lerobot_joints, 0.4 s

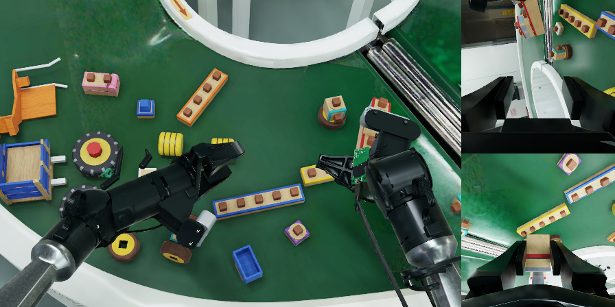R joints 28 110 -101 -7 67 38, 416 -105 149, 40 4 -92, 12 99 10, 31. L joints -12 89 -49 73 -34 36, 392 96 184, 66 -69 -30, -16 27 -95, 52. Camera 10 22 1019, 42 9 -90, 20 -98 0
{"right_j1.pos": 27.8, "right_j2.pos": 109.6, "right_j3.pos": -101.5, "right_j4.pos": -6.8, "right_j5.pos": 66.9, "right_j6.pos": 38.2, "right_grip.pos": 44, "left_j1.pos": -12.1, "left_j2.pos": 88.6, "left_j3.pos": -49.0, "left_j4.pos": 73.3, "left_j5.pos": -34.3, "left_j6.pos": 36.1, "left_grip.pos": 73}

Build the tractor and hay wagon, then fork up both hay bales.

{"right_j1.pos": 30.8, "right_j2.pos": 114.1, "right_j3.pos": -94.9, "right_j4.pos": -33.3, "right_j5.pos": 64.9, "right_j6.pos": 71.5, "right_grip.pos": 0, "left_j1.pos": -12.2, "left_j2.pos": 88.6, "left_j3.pos": -49.0, "left_j4.pos": 73.3, "left_j5.pos": -34.3, "left_j6.pos": 36.1, "left_grip.pos": 72}
